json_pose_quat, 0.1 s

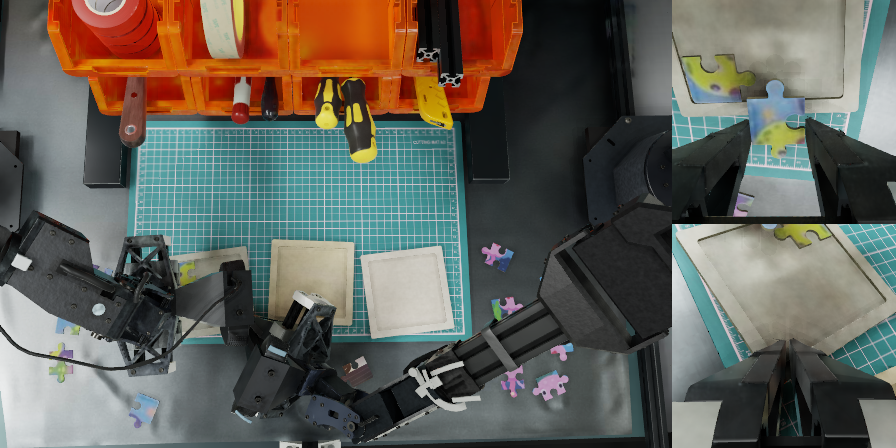R -163 76 18, 52 67 -53, 85 -45 27, 0. L -140 179 37, 7 3 -100, -100 -5 -7, 28. Camera -186 -10 790, 19 -3 -98, -2 -100 3
{"right": {"position": [-0.163, 0.076, 0.018], "rotation": [0.141, -0.715, -0.503, -0.465], "gripper": 0.000}, "left": {"position": [-0.140, 0.179, 0.037], "rotation": [0.034, -0.725, 0.688, -0.014], "gripper": 0.028}}

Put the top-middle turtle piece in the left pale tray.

{"right": {"position": [-0.167, 0.073, 0.014], "rotation": [0.140, -0.716, -0.508, -0.459]}, "left": {"position": [-0.121, 0.159, 0.037], "rotation": [0.033, -0.737, 0.675, -0.019], "gripper": 0.024}}
